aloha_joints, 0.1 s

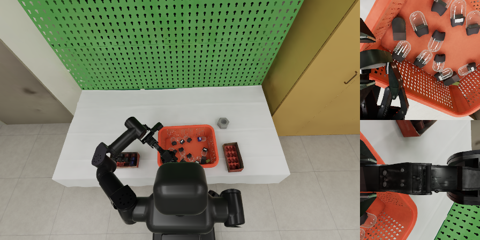R joints 0 -1 49 -125 18 68 7, 388 123 170, 66 51 -55, 70 -69 20, 38. L joints -67 45 -68 -93 61 86 -46, 407 150 196, -28 -52 -81, -66 -51 55, 53. Camera -89 -21 1403, 53 3 -85, 1 -100 -2
[-1.172, 0.781, -1.178, -1.621, 1.068, 1.493, -0.805, 0.51, -0.002, -0.021, 0.864, -2.183, 0.311, 1.181, 0.129, 0.36]

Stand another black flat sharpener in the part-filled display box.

[-1.173, 0.781, -1.179, -1.621, 1.070, 1.493, -0.805, 0.52, -0.003, -0.023, 0.862, -2.185, 0.305, 1.180, 0.124, 0.00]
